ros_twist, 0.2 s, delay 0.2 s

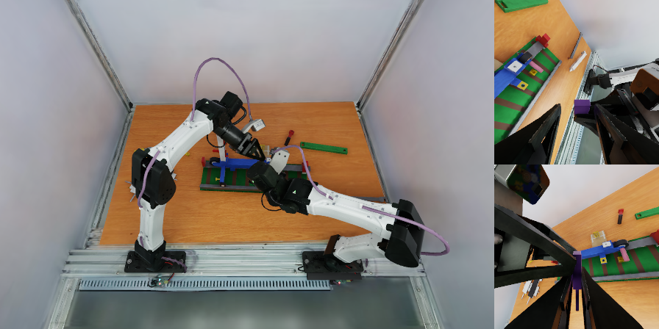R 263 -54 223, 84 20 -51, -8 -88 -47, 9. L 291 -47 237, -31 -75 -59, -62 -31 72, 47. Camera -173 -9 944, 52 0 -85, 0 -100 0

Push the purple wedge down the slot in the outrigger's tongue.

right_twist: {linear: {x: 0.000, y: -0.002, z: -0.001}, angular: {x: -0.02, y: 0.01, z: 0.01}}
right_gripper: {position: 0.000}
left_twist: {linear: {x: -0.010, y: -0.015, z: -0.017}, angular: {x: -0.01, y: 0.01, z: -0.01}}
left_gripper: {position: 0.048}
